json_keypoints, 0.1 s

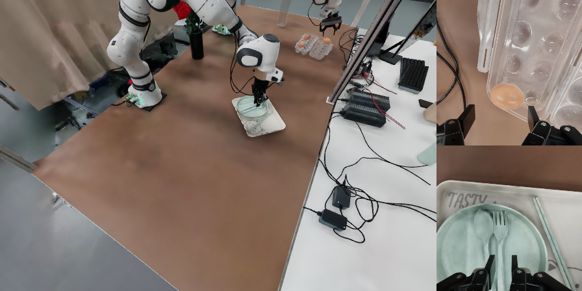R 612 -302 63, -1 0 -100, 78 -62 -1, 24. L 808 677 83, 23 23 -95, -95 -16 -27, 70. Camera 821 -1098 778, -29 50 -82, 87 49 -2
{"right": {"points": [612.8, -302.1, 183.1, 594.9, -287.8, 63.3, 629.6, -315.4, 63.0]}, "left": {"points": [780.6, 648.9, 196.0, 765.2, 669.9, 70.5, 850.5, 684.2, 94.6]}}

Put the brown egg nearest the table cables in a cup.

{"right": {"points": [611.7, -302.7, 174.5, 593.8, -288.7, 54.6, 627.8, -315.9, 54.3]}, "left": {"points": [780.6, 649.6, 184.7, 764.6, 670.4, 59.2, 850.4, 685.0, 83.1]}}
